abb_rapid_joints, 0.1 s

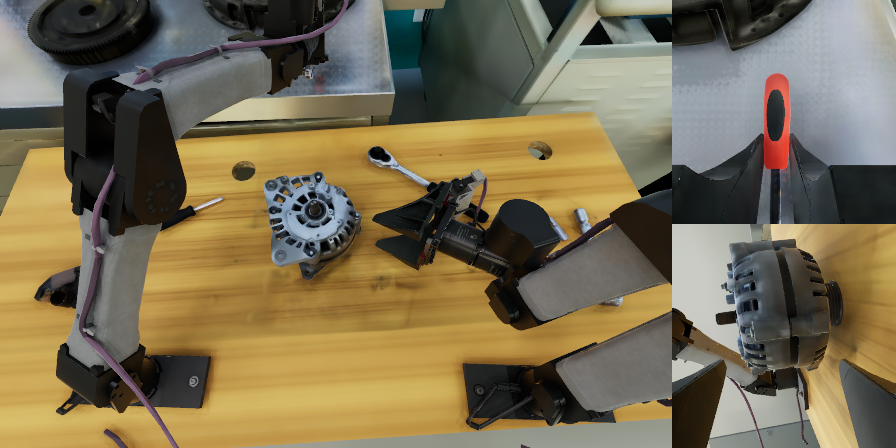R joints 21 103 10 81 -39 83, 237 -79 81, 49 85 -18, -10 -14 -98, 86. L joints -26 141 120 0 -19 -9, 639 57 130, 93 -9 -34, -8 -100 4, 18. Camera 43 -16 541, 41 3 -91, 3 -100 -3
T_ROB_R: MoveAbsJ [20.5,103.4,9.6,80.8,-38.9,82.6], vmax, fine, tool0;
T_ROB_R: g_MoveTo 86.1;
T_ROB_L: MoveAbsJ [-25.7,141.4,120.0,0.3,-18.9,-9.4], vmax, fine, tool0;
T_ROB_L: g_MoveTo 17.9;

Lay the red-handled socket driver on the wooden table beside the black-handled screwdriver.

T_ROB_R: g_MoveTo 86.4;
T_ROB_L: MoveAbsJ [-25.7,139.3,120.7,0.4,-18.9,-9.3], vmax, fine, tool0;
T_ROB_L: g_MoveTo 0.0;
